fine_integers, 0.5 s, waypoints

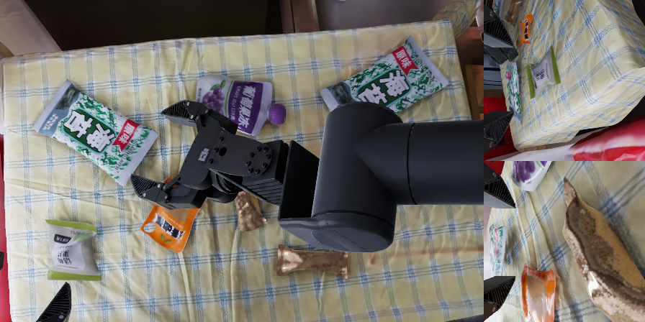R 349 134 18, 36 61 -71, -87 50 0, 84. L 206 271 82, 63 -37 -68, 50 86 0, 79. Camera 154 38 923, 19 -2 -98, -10 -99 0
34884,13419,1753,-12082,20875,4995,8407,20604,27084,8241,6106,22593,-2650,7934

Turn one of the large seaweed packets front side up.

33156,10262,7027,-12072,20849,4996,9152,20604,27085,8239,6092,22595,-2656,8026
